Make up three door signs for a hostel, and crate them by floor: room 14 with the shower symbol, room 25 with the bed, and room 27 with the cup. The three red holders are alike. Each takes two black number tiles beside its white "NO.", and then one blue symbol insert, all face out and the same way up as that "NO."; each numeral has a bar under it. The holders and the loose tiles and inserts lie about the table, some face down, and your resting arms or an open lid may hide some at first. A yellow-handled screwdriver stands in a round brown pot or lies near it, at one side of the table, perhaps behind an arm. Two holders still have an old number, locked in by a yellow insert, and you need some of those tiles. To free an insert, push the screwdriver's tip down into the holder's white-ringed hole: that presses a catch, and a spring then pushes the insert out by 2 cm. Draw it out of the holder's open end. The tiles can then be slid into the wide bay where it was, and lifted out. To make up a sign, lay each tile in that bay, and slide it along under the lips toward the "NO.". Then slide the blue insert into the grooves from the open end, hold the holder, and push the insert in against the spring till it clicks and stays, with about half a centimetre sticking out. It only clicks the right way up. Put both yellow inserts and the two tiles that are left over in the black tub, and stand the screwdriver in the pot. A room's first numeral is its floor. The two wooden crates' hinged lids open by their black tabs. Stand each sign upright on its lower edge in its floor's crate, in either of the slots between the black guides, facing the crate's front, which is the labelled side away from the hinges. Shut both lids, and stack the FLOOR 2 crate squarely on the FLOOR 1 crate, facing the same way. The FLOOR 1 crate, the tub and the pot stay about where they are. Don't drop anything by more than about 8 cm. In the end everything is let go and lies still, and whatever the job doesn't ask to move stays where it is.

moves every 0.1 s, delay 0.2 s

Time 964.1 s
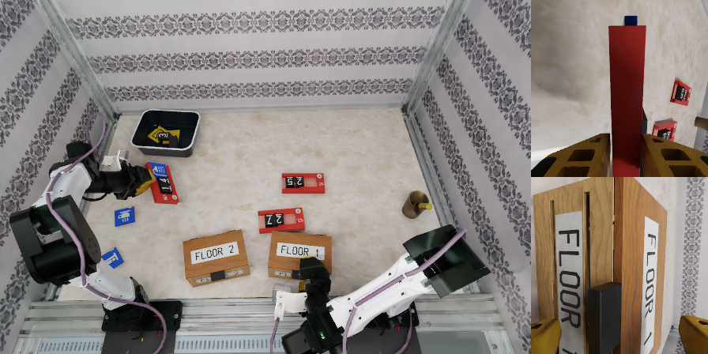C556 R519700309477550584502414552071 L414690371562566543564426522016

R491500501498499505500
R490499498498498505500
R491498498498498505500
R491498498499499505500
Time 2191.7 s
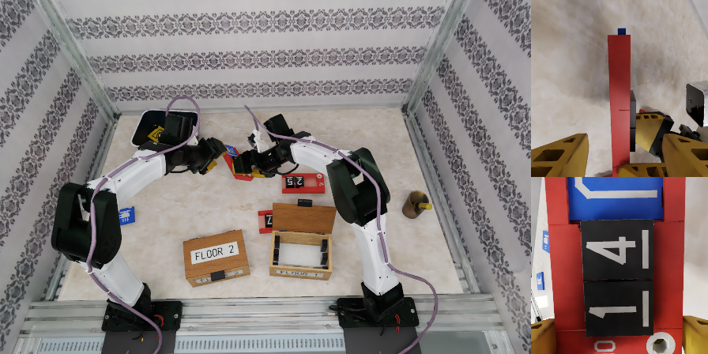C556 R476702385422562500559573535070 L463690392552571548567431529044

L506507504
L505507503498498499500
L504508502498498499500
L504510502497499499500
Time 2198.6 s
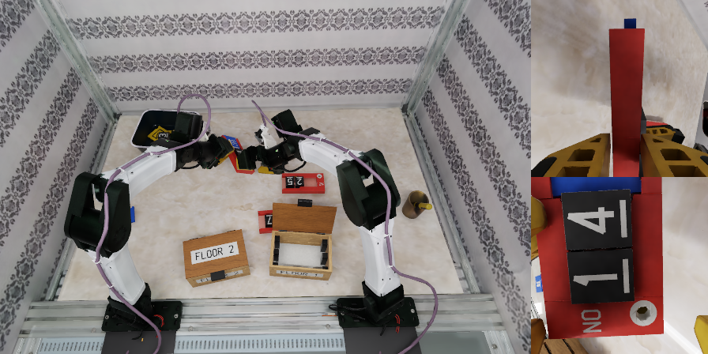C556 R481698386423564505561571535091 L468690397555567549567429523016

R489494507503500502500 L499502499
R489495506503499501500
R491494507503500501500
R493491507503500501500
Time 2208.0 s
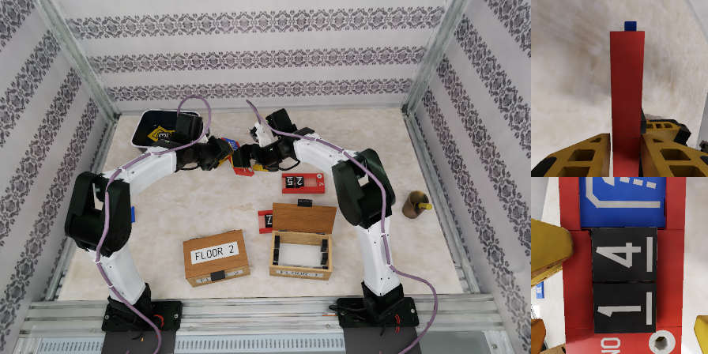C556 R478697388422563507560570537090 L468692396554569548567430525016

L501495502
R508498497498499500500 L501495501
R517495495497499499500 L501496501
R524487494497499499500 L501496501
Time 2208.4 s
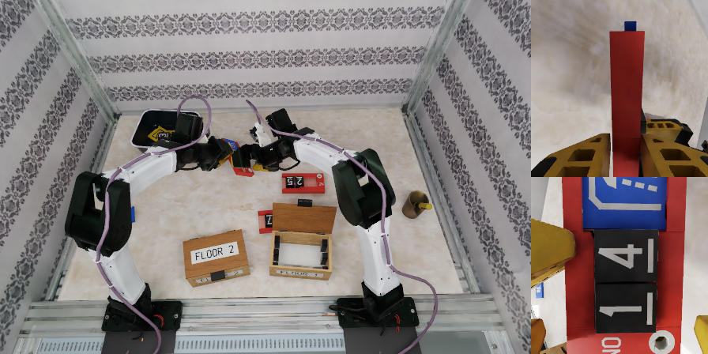C556 R478697388423563507560570538090 L468692396554569548567430526016

R528481495 L500496501
R527481495 L501496501
R520486493 L501496501
R515492494498500500500 L501496501
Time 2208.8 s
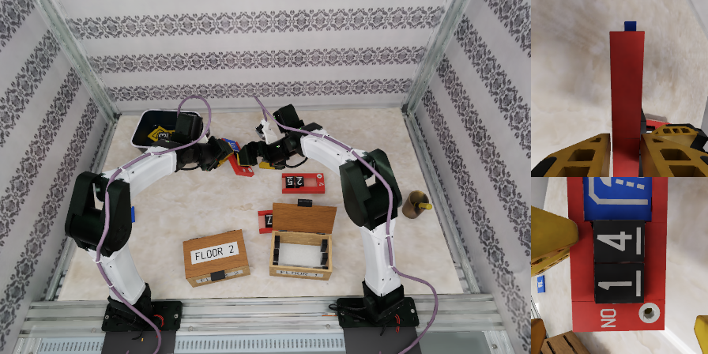C556 R484692388423564506561570538090 L468692396554569548567430526016

R513496495498501499500 L500496501
R510498497 L500496501
R505503496 L501496501
R500508496 L501496501
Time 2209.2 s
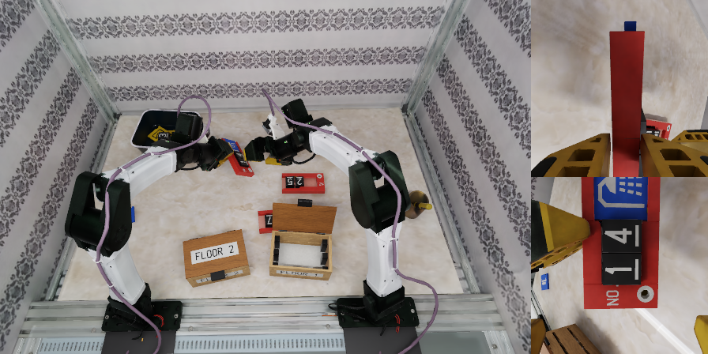C556 R488688387423563508561570538090 L468692396554569548567430526016

R497510495 L501497501
R495512496 L500497501
R494513496 L501497500
R493514496 L500498500
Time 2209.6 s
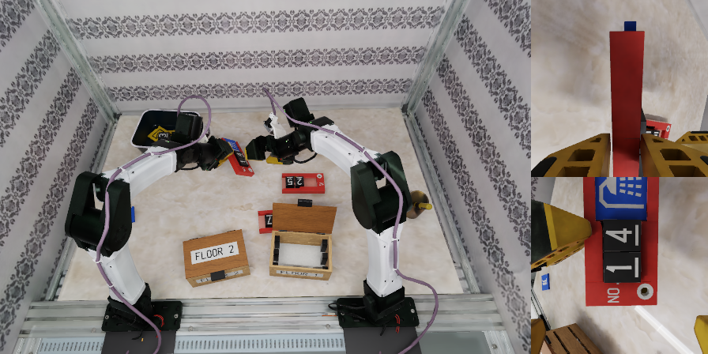C556 R489687387423563508561569538090 L468692396554569548567430525016

R494514497 L500498500
R496514498 L500498500
R497514499 L501498499
R498514499 L501498499
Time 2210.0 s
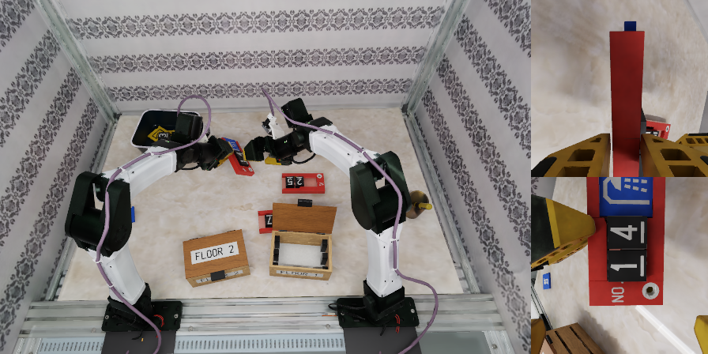C556 R487687387423563507561570538090 L468691396554569548567430525016

R498514499
R498513499
R499510500
R499508501
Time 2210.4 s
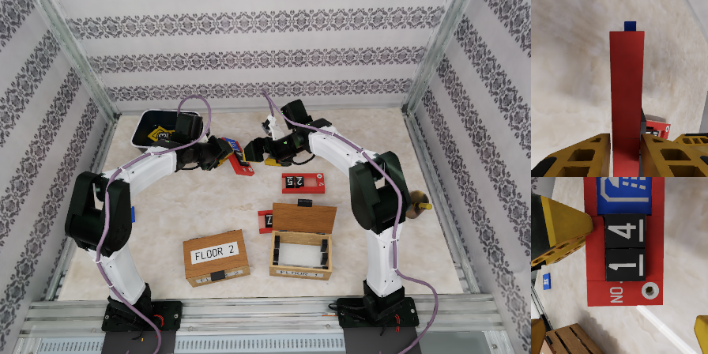C556 R487688386423563507561570537090 L468691396554569548567430525016

R500507502
R501507501
R501507500
R501506500
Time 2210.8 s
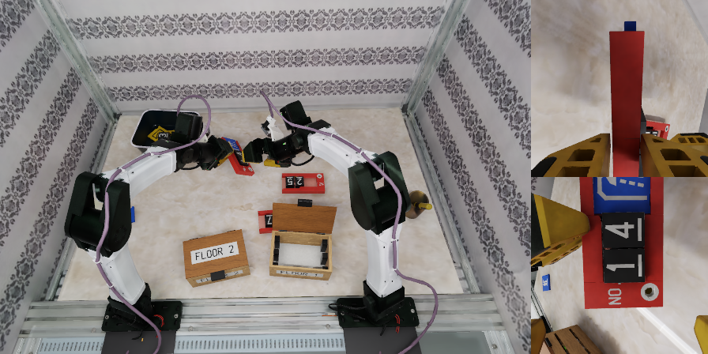C556 R487689386423563508561570537090 L468691396554568549567430525016

R501506500
R500505500
R500504500
hold
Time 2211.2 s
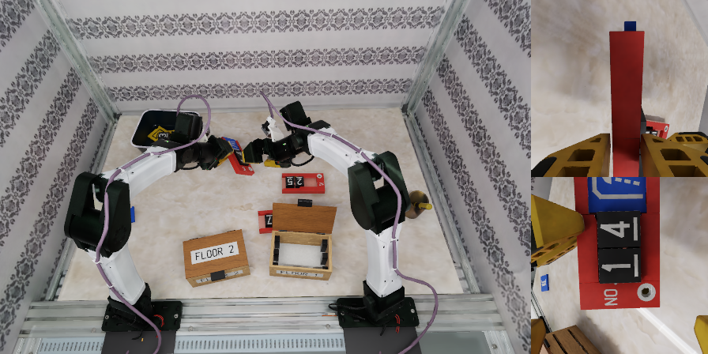C556 R487690386423564507562570536090 L468691396554568549567429525016

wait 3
R493502502500499502500
R487505505
R482508505
R480506504
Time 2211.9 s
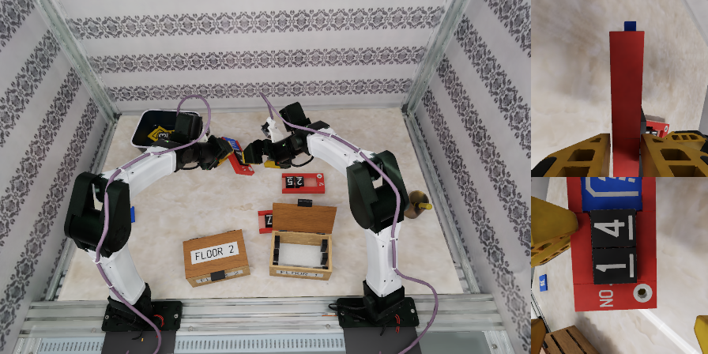C556 R486691387424564507562570536090 L468691396554568549567429525016

R481499506503500503500
R484493508504500504500
R489492509504501503500
R491494508503501503500
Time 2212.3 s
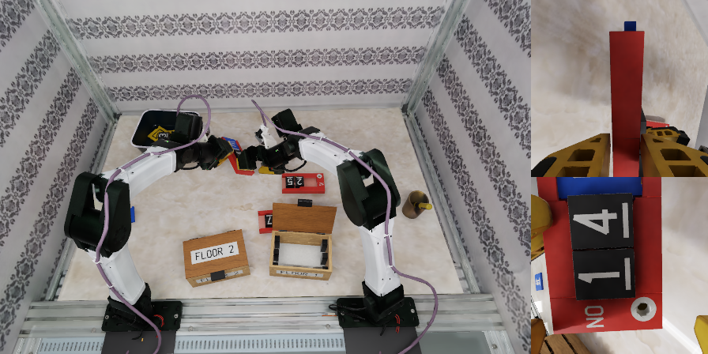C556 R482697385424564504561571535090 L468691396554568549567429525016

R491495507502500502500
R490496506
R489498505
R490494506503500502500
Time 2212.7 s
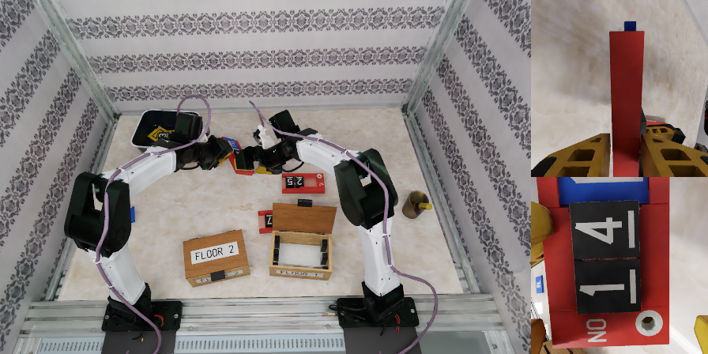C556 R480699386423564504561571535090 L468691396554568549566429525016

R492490507503500502500
R494489508503500502500
R495489508503501502500
R496489507503501502500
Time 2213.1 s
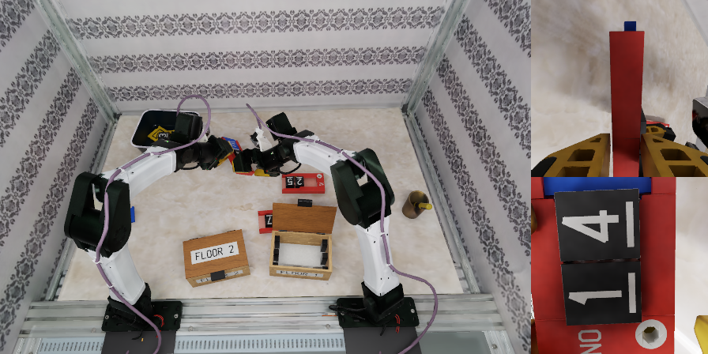C556 R478700385423564503561571535090 L468691396554568549566429525016

R496490506503501502500
R496490506503500502500
R497492505503500502500
R498494503
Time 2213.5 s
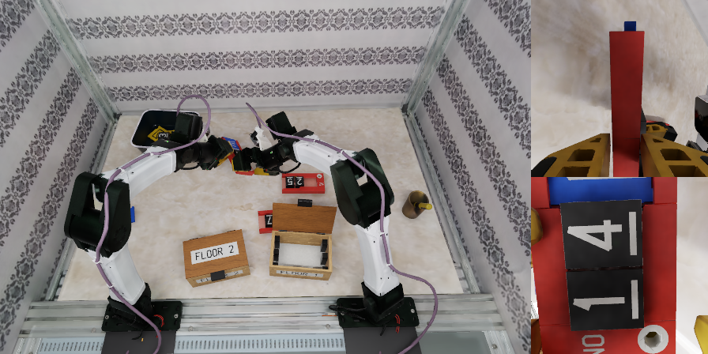C556 R478699386423564504561571535090 L468691396554568549566429525016

hold
hold
hold
R500500499499500500469
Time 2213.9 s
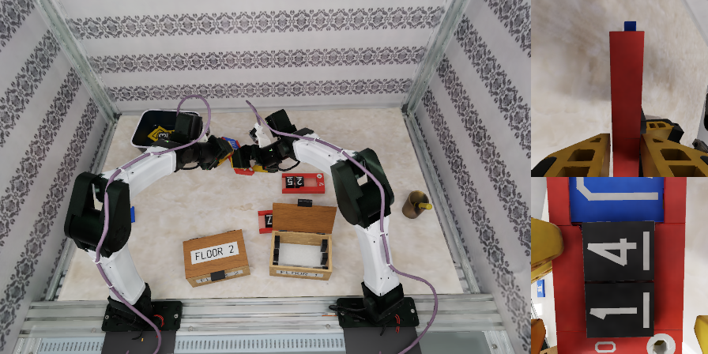C556 R477698388422563506560571537090 L468691396554568549566429525016

R500500499499500500469
R500500499499500500484
R500500498500500500491
R500500498499500500490
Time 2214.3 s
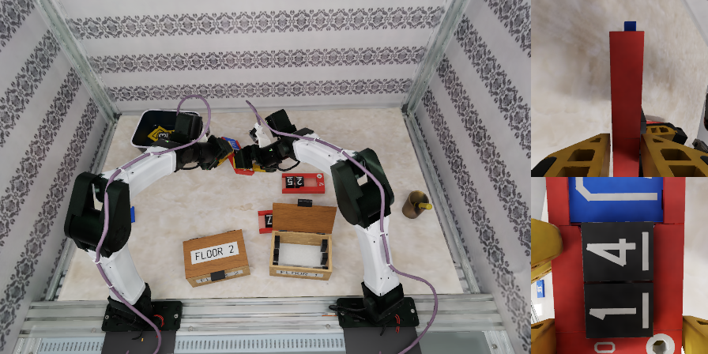C556 R477698388422563506560571537070 L468691396554568549566429525016

R500500499499500500490
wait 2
L500501500500500500522
L500500500500500500522
L499501500500500500515
L499503498
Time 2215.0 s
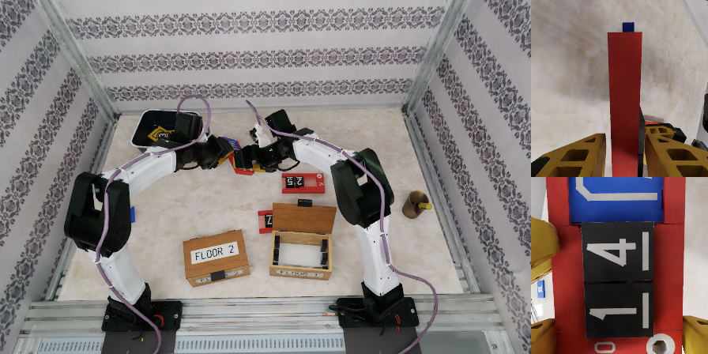C556 R477698387422563506560571536070 L468690397555567550566429524036

L499504498
L499505497
L493502491497500501500
L486499485495501502500
L480492478495501502500
L476491475494500503500
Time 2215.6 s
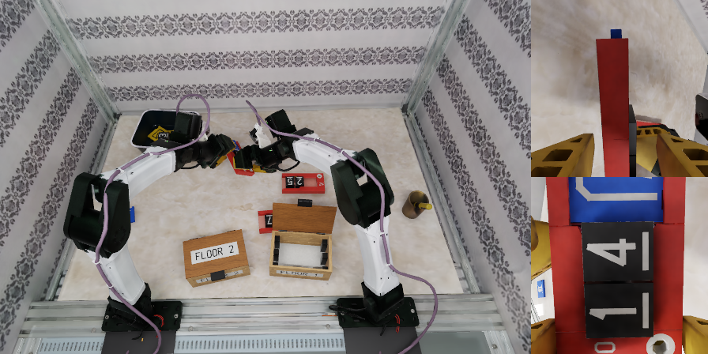C556 R477698387422563505560571535070 L468688397555566550566428523036

L476494475494500504500
L482504477493501504500
L485510482493501504508
L486512486493500504508
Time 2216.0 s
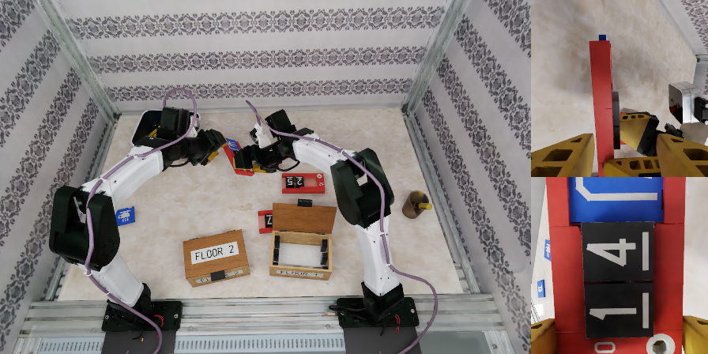C556 R477698387422563505560571535070 L463679393555565552564427523036

L487511489494499504500
L492513492495500504500
L496515494496501503500
L499518496496501503500
